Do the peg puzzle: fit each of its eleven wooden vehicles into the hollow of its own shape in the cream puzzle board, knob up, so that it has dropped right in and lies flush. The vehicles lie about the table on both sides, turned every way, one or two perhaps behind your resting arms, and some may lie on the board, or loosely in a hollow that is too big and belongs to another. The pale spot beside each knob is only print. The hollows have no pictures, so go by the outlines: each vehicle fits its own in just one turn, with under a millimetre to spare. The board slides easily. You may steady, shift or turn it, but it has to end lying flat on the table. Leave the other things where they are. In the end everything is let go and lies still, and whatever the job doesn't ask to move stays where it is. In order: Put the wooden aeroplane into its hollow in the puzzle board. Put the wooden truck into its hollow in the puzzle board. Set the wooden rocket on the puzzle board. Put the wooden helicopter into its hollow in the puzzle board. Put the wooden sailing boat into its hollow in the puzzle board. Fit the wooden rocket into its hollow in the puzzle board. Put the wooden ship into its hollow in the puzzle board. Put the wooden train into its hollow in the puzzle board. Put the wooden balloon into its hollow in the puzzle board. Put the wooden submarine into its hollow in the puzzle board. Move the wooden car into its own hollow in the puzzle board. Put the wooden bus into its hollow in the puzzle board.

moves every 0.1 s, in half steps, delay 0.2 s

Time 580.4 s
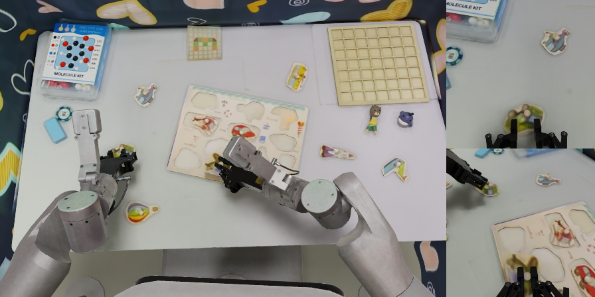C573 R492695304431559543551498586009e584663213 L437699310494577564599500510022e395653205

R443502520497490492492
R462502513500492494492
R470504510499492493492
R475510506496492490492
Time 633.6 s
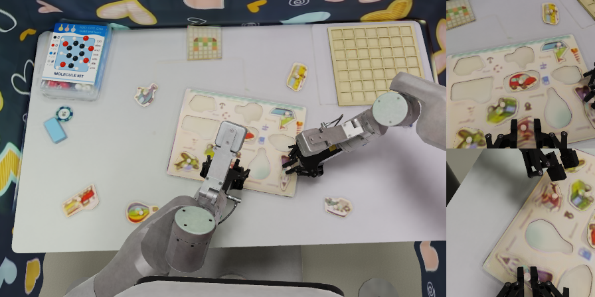C573 R531705301433571475466500594009e609606269 L500690302525573564593500464022e424671221

R504502499
R504502499
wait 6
R500502500
R500504500
R500506500
R501506499
R501508499
R501508499
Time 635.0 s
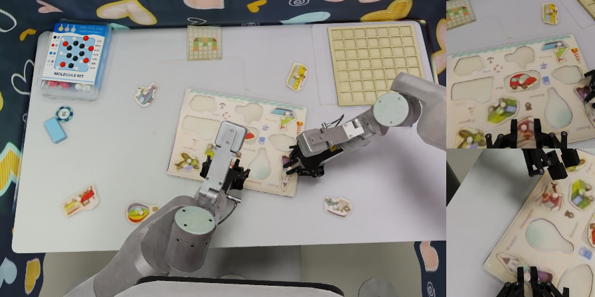C573 R531705301433570475466500594009e609606269 L500690302525573564593500464022e424671221

R501508499
R503508497
R503506497
R503506497
R503506497
R503506497
R503506497
R503506497499500499514 L482496516501490499500
R503506497499500499513 L465492533504480499500
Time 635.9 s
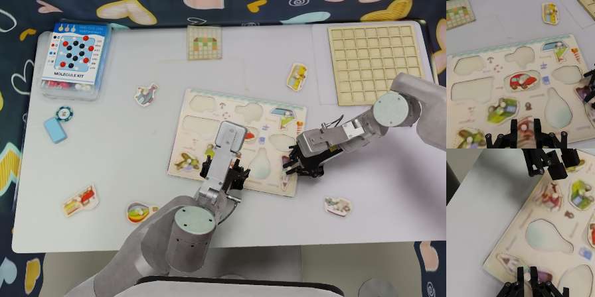C573 R531705301433570475466500594009e609606269 L500690302525573564593500464022e424671221

R501494499500500500510 L451490544504478499500
R499484501 L445490544503482500500
R499474501 L439488547503484500500
R497480503 L461492531503490500500
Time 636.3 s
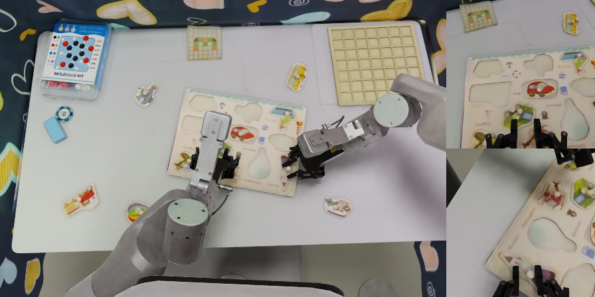C573 R532705301434571475466501594021e609606269 L493688309518571568597500475022e424671221

R501482501503490497500 L459492527503488500500e503500492
R503482497504480493500 L446490531501486499500e504500490
R501480499506476491500 L434490536501482499500
R497486500504484496500 L458492523503488500500
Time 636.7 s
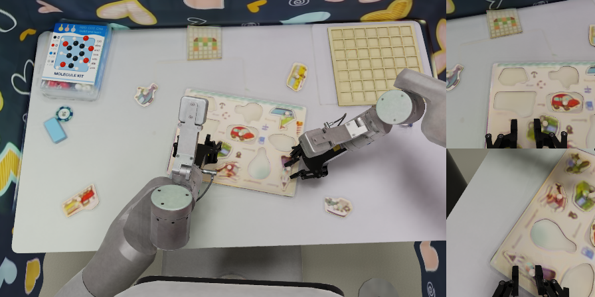C573 R533702300437572473462501592022e610603268 L483686316511570570599500484022e423671221

R503484497504484496500 L456494519503490500500
R514478489504478493500 L444494523503486500500
R514472489506476494500 L428490530503482500500
R506480494504486499500 L456494516503490500500
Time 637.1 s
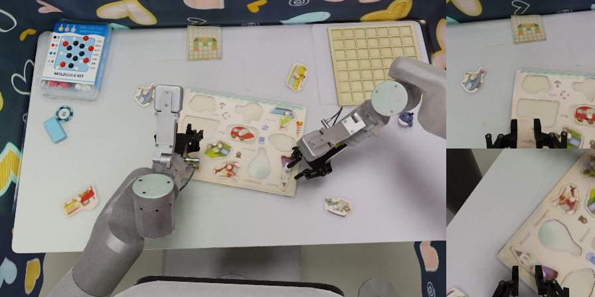C573 R535700299445576467450501586022e608601270 L473685321505569572600500493022e422670220

R510486493504486496500 L453496513503490500500
R520486486506478494500 L439496513503486500500
R523482486508474494500 L425492519503482500500
R524486484508476494500 L425494513503482500500
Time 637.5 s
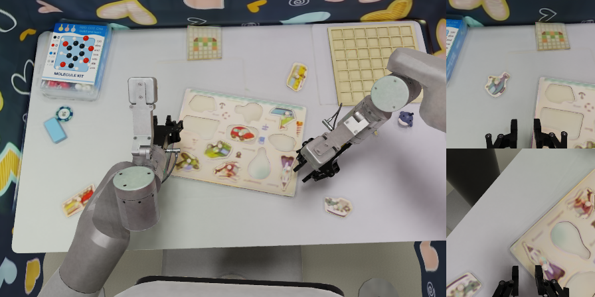C573 R538697296453579462439501579022e608598270 L462683325499567574600500502022e419669219

R525488483508476494500 L424496509504482501500
R525488483506476494500 L425496504504482501500
R525490483507476496500 L426498500500494500500e472486475
R525494483510476496500 L425500496497506500500e445470470
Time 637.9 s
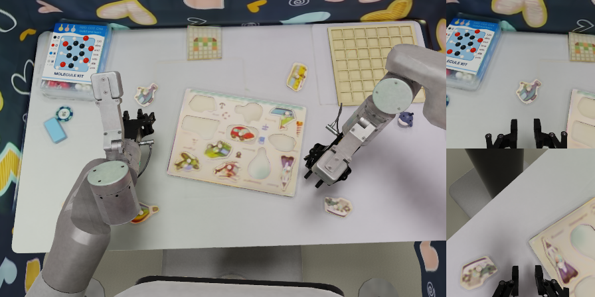C573 R544695293464584459426501567022e609594270 L448682327489566575599500514022e415667217

R523496480508476494500 L421500492499508501500
R523498480507476496500 L421500486497510503500
R524502479508474497500 L424504480496514501500
R524504479508476497500 L425504479494514503500e412416461
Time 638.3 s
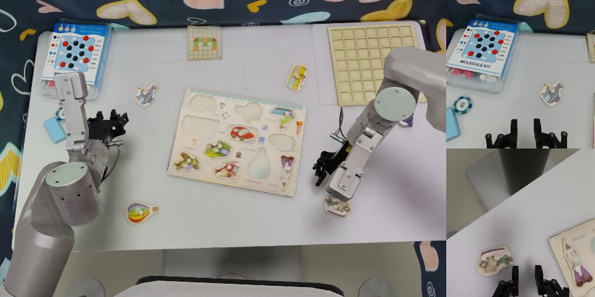C573 R549694289475588459415501553022e610592268 L434682327493566575599499510022e405661211

R517506480508476497500 L426510469496514504500e421406452
R515508482510474499500 L429512461496518504500
R514508483508476500500 L435518458493516504500
R508508486508478500500 L440520452493514504500
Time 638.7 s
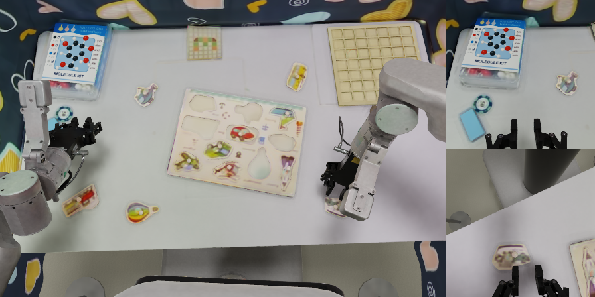C573 R555696285485591461407501537022e612591267 L422682322503567574600498498022e390646202

R504510490510476499500 L449522444494516503500
R499508490510476499500 L455524444494514503500
R497502492503486500500 L464528436492514503500
R494498494 L476530431493518501500
